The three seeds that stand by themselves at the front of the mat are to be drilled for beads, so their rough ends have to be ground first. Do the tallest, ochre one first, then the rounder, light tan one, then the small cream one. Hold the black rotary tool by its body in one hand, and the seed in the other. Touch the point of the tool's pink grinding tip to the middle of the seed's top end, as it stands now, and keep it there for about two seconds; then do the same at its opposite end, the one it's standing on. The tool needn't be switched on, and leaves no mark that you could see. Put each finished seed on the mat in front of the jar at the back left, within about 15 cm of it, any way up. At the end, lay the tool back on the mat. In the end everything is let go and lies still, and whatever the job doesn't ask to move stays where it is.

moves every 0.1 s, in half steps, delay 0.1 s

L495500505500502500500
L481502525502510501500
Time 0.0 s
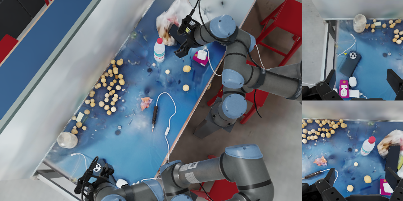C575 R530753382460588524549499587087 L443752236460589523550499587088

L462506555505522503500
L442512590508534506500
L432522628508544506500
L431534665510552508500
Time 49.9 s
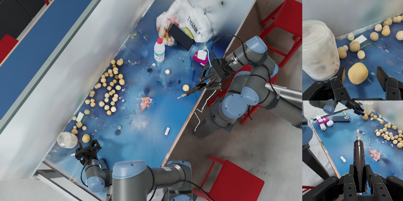C575 R554774337434567465453500588024 L405840283463557573589500546059

hold
hold
hold
hold
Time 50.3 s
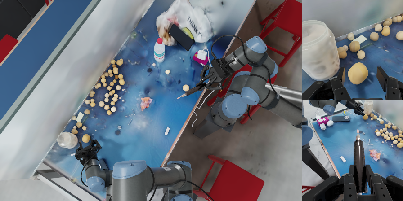C575 R554774337434567465453500588024 L405840283463557573589500546059

hold
hold
hold
hold
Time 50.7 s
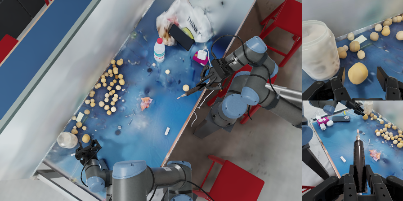C575 R554774337434567465453500588024 L405840283463557573589500546059

hold
hold
hold
hold
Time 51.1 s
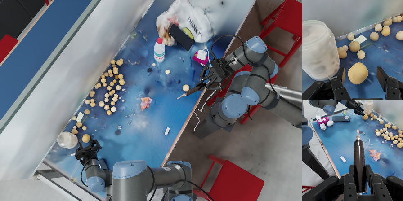C575 R554774337434567465453500588024 L405840283463557573589500546059

L500488498
L500478498
L500468500
L500468500
L500466500
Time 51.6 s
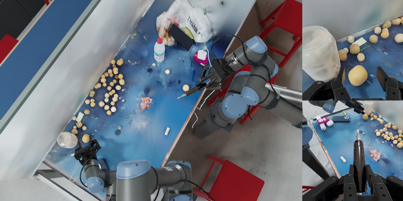C575 R554774337434567465453500588024 L405836283463557573589500546059

L500468498
L498480500
L498490499
hold
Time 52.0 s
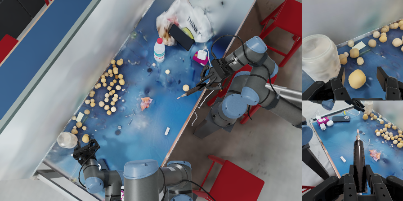C575 R554774337434567465453500588024 L405831283463557573589500546059

hold
hold
hold
hold
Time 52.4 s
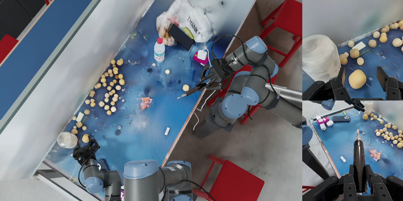C575 R554774337434567465453500588024 L405831283463557573589500546059

L507502513500502500500
L529506551500514500500
L562512602498528500500
L603516652498546500500
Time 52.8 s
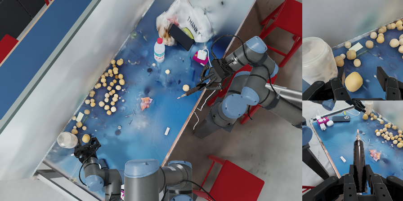C575 R554774337434567465453500588024 L408831288466557574591500542059

L647520689498558499500
L689524709498568499500
L729526714498574499500
L659518636500548500500
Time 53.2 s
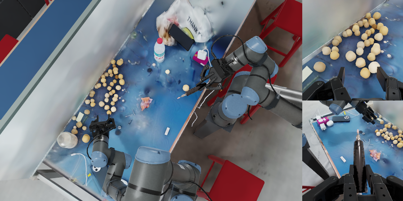C575 R554774337434567465453500588024 L435835322495559581600500506059

L683518626500552500500
L722520625500560500500
L700518610500554500500
L702516585500550500500
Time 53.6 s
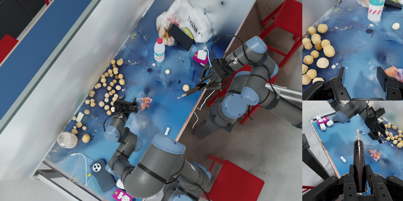C575 R554774337434567465453500588024 L472838347525559577595500470059

L730518573500554500500
L709516564500550500500
L689516540501544498500
L692514527501544498500
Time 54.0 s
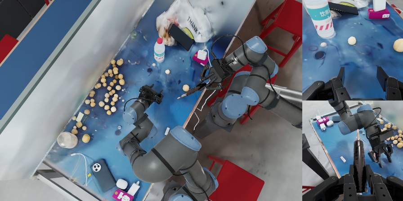C575 R554774337434567465453500588024 L508840359546559567582500443059

L741516527501554498500
L683512509500542500500
L613510499500526500500
L551506498500512500500
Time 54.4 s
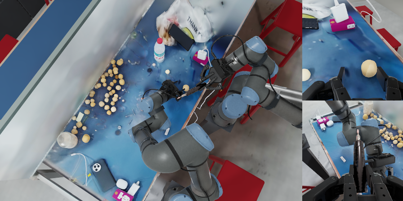C575 R554774337434567465453500588024 L543843363563558552563500422059

L512502499
hold
hold
hold
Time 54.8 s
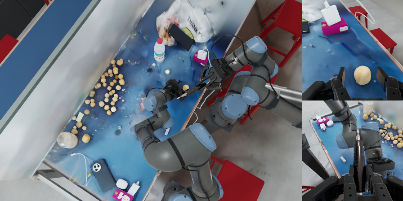C575 R554774337434567465453500588024 L547843363565558550561500420059

hold
hold
hold
hold
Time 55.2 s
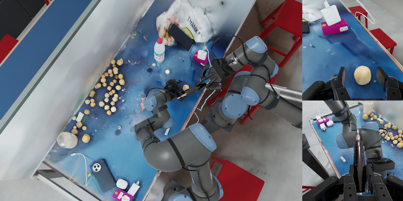C575 R554774337434567465453500588024 L547843363565558550561500420059

hold
hold
hold
hold
